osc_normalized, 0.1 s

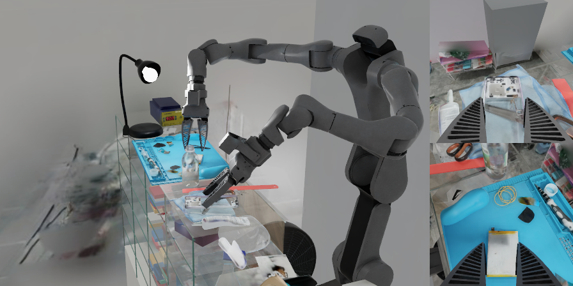R 581 -213 52, 18 38 -91, 90 -44 0, 53. L 677 184 44, 63 -25 -73, -37 -93 0, 71. Camera 1191 1560 768, -34 -87 -35, -93 36 0

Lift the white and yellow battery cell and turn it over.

[0.000, 0.000, 0.000, 0.000, 0.000, 0.000, 0.12, 0.005, 0.007, -0.009, 0.002, -0.003, 0.007, 0.00]
